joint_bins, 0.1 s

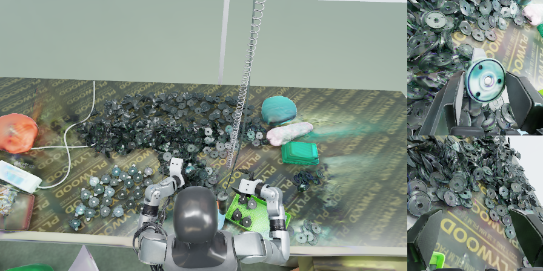R joints -14 -36 -13 -9 -1 -8 64, 296 -152 149, 57 71 -41, 78 -31 54, 70. L joints -40 23 -2 -14 -68 65 22, 351 38 125, 68 -54 -50, -38 -84 39, 41. Camera -143 1 1114, 57 -2 -82, -2 -100 1

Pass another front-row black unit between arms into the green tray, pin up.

121 129 132 131 126 128 127 217 124 113 119 133 138 124 130 0
